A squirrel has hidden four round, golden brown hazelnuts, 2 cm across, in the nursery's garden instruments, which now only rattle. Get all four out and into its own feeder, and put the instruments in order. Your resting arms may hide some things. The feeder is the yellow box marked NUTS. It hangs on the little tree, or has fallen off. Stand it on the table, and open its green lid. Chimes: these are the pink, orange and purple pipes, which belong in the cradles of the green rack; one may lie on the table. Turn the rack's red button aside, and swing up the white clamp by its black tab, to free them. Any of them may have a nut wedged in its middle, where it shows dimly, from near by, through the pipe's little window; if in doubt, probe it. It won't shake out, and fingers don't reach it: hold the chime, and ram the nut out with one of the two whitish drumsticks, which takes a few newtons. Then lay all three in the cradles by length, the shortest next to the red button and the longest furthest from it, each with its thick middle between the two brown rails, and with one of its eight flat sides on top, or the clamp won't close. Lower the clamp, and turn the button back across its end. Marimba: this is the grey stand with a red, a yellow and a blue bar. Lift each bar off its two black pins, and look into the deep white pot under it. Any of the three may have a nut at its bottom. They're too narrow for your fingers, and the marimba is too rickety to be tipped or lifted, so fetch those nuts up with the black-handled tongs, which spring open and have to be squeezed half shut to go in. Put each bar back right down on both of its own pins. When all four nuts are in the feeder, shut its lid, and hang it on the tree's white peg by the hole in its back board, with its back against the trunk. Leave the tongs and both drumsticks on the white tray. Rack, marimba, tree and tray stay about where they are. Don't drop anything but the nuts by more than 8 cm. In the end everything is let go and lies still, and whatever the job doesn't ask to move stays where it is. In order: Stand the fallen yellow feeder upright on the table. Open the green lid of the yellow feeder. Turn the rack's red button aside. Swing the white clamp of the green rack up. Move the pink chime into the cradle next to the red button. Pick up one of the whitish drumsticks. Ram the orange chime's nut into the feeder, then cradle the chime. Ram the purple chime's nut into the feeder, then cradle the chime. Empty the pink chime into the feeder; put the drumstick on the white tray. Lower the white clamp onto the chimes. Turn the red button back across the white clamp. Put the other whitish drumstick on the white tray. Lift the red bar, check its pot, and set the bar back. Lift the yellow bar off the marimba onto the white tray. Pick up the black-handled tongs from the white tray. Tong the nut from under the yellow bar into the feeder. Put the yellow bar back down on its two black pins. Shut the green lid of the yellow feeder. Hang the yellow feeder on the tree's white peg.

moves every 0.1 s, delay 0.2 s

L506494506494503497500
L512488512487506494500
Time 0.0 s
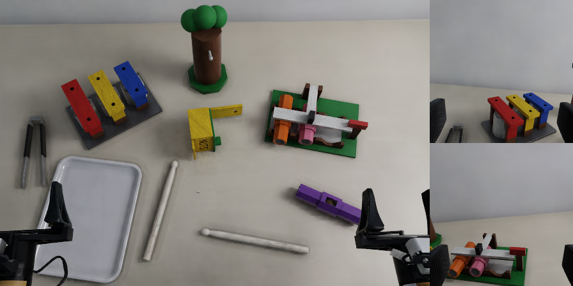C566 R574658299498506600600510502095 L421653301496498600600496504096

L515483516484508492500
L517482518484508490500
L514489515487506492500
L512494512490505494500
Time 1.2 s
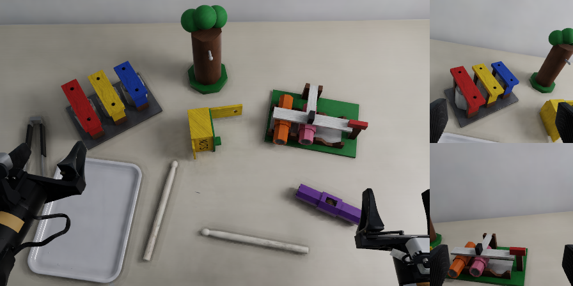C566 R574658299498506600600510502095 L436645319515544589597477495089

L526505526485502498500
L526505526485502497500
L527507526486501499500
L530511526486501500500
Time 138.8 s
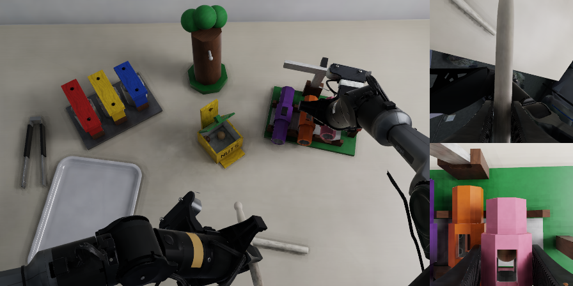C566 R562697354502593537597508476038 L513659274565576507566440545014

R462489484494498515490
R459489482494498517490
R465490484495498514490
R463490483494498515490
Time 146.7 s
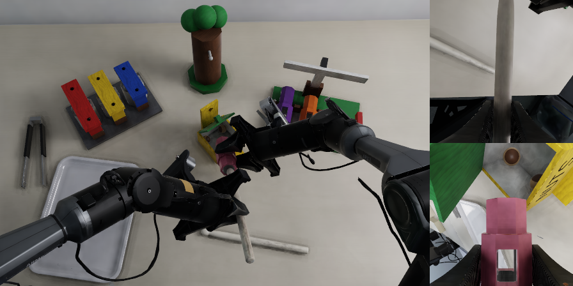C566 R503692330420560503554575462038 L510671293566575504566439544014

L501493490
L500493491
L500493491
L500494492
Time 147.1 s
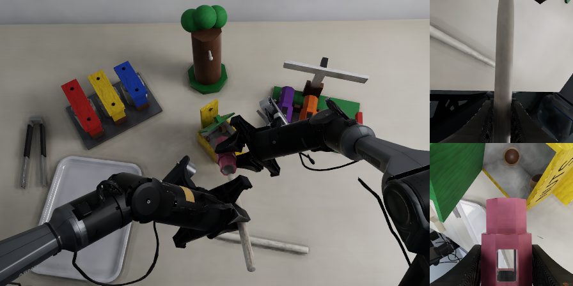C566 R503692330420560503554575462038 L510670291566575504566440545014

L500495494
L500496497
L500497498
L500497498
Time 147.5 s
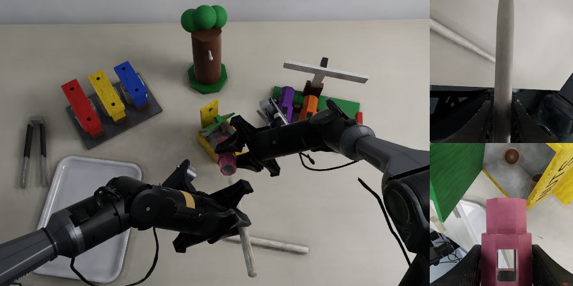C566 R503692330420560503554575462038 L510669289566575504566440545014

L500497498
L500497499
L499498499
hold
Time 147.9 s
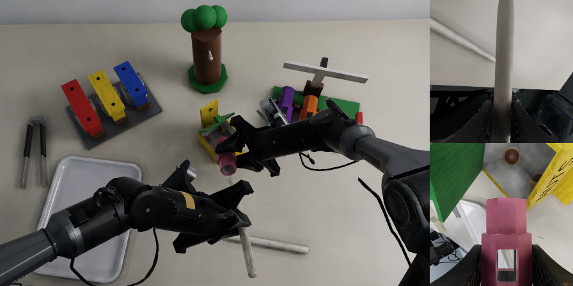C566 R503692330420560503554575462038 L510669289566575505566439544014

hold
hold
hold
hold
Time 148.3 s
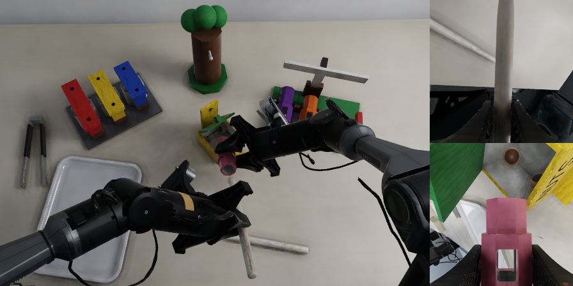C566 R503692330420560503554575462038 L510668289566575505566439544014

R502485499 L502493489
R504471498501500498490 L503487478
R504474497 L503489482
R516487505504500492490 L502493491
R529500512506500486490 L501497499
R529504514506501486490 L501497501
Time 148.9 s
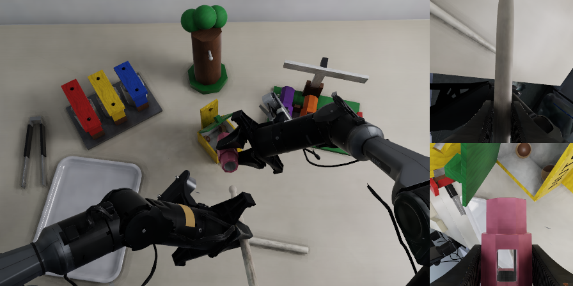C566 R504685329421561503556574463038 L510666283565575505566440544014

R534506519507502484490 L501497501
R537507521509502483490 L501497501
R532506520508502485490 L501497501
R535506521509502484490 L501498501
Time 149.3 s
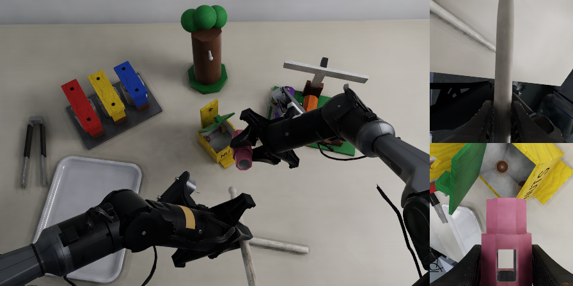C566 R516688332434574507569565467038 L510666283565575505566440544014

R538506523509503482490 L501498501
R533505521509503485490
R536505523510503484490
R539505524510502482490
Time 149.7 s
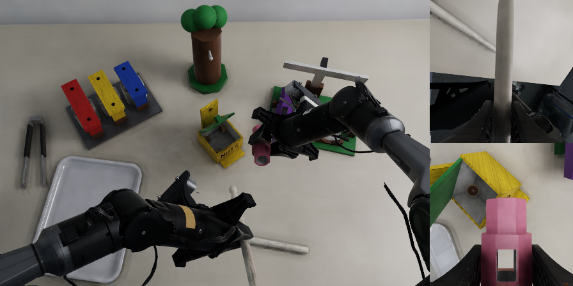C566 R525690336445583510578555470038 L510665283566575505566439544014

R534503522509502485490
R536503523510502484490
R539504524511502483490
R533502523510502485490
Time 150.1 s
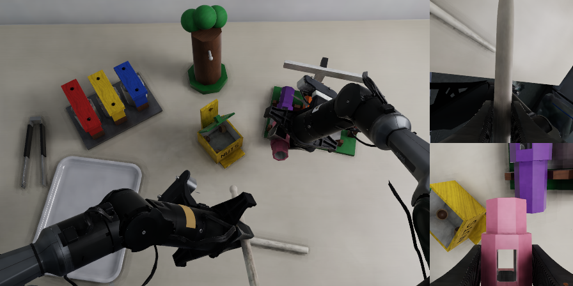C566 R535693340460590516586543473038 L511665283566575505566439544014

R536502524511502484490
R539503526511502483490
R533502523510502485490
R534503523510502485490
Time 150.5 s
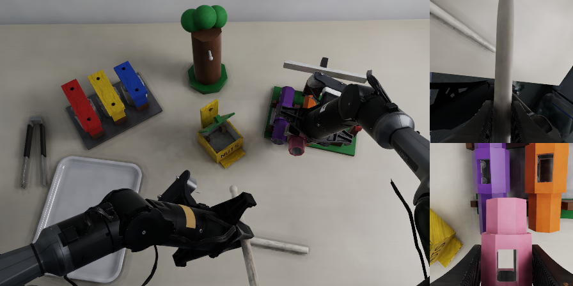C566 R547695345478595524593528475038 L511665283566575505566439544014

R533503523509501485490
R532504522509501486490
R523504518507501490490
R519503516507501492490
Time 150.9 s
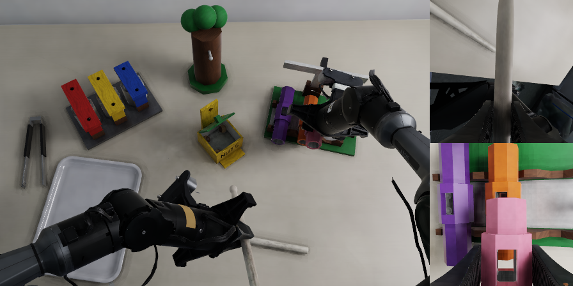C566 R557696349493595530596515476038 L511665283566575505566439544014

R517503514506500492490
R517503513505500492490
R515504512504500493490
R513504511504500494490
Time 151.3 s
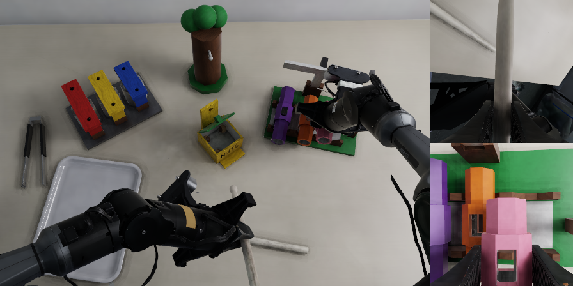C566 R562696352501594534597507476038 L511665283566575505566439544014

R511503511505500495490
R510503511505500496490
R510503510504500496490
R510504508503500496490
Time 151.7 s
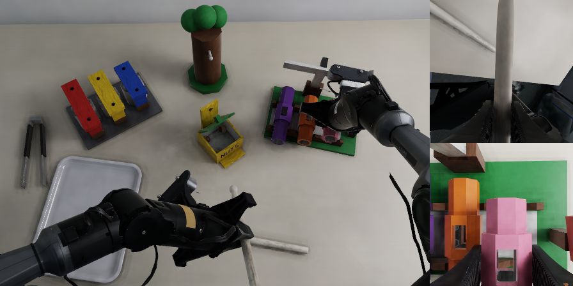C566 R565697354506593537597503476038 L511665283566575505566439544014

R507504506502500497490
R504503506
R502503505
R501503505
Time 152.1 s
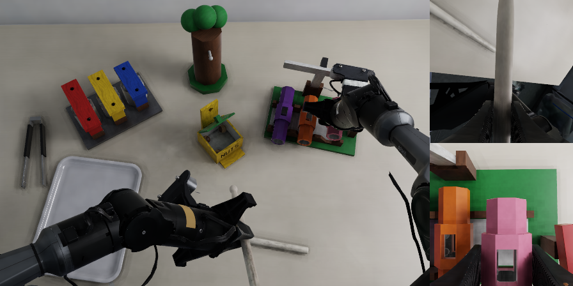C566 R567697354509592537597500475038 L511665283566575505566439544014

R501502505
R501502505
R501501504
R501501503
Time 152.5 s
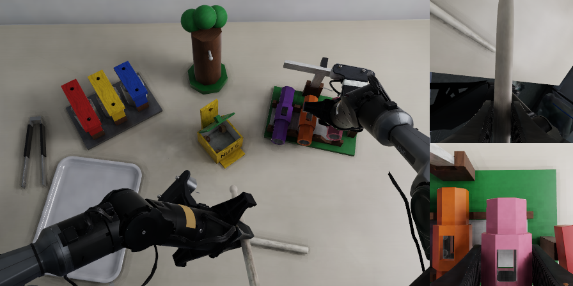C566 R567698355509592538597500476038 L511665283566575505566439544014

hold
hold
hold
hold
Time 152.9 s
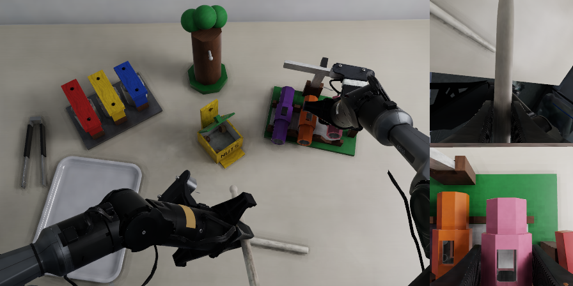C566 R567698356509592539597500476038 L511665283566575505566439544014

R501508499
R501514499
R501513499
R500513499
R500512499
